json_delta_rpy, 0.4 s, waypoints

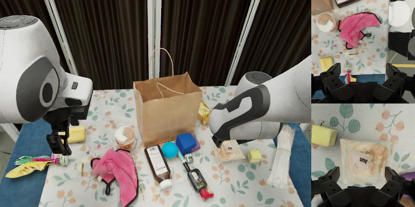R 448 -240 61, 1 0 -100, -30 95 0, 85. L 325 253 290, -3 0 -100, -100 -1 3, 85. Camera -9 29 818, 65 0 -76, 0 -100 0

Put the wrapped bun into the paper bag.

{"right": {"position": {"x": 3.7, "y": -0.1, "z": -44.8}, "rotation": {"roll": 0.0, "pitch": 0.5, "yaw": -0.5}}}
